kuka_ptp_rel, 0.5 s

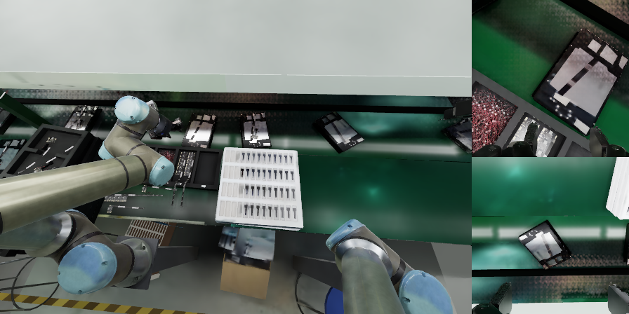R joints 46 -127 111 -96 -71 -40, 373 -469 543, 46 0 -89, 0 100 1, 88. L joints 60 -85 133 -157 -79 124, 505 334 221, 38 0 -92, 45 -87 18, 52. Camera 80 5 886, 43 7 -90, 7 -100 -4

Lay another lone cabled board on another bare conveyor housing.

L: PTP_REL {A1 18.61, A2 -7.31, A3 -6.26, A4 19.05, A5 -8.02, A6 -11.53}
L: GRIP(51.8)
